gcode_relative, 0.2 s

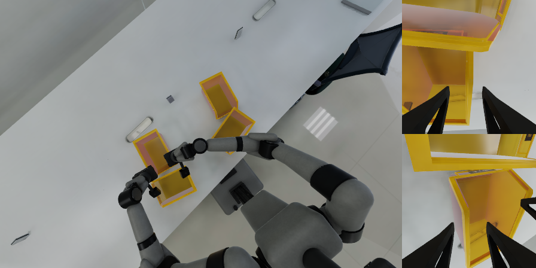R 442 218 149, 15 40 -90, 9 90 42, 43. L 455 358 140, 26 -3 -97, 8 100 -1, 44. Camera 378 74 965, 9 -7 -99, -58 -81 0

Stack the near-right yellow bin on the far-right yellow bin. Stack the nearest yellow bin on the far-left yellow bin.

T1 G91 G1 X-13.5 Y-34.8 Z29.8 A0.4 B2.7 C-3.0 S44.9
T2 G91 G1 X-21.5 Y-0.8 Z30.7 A-1.0 B1.5 C4.7 S45.2
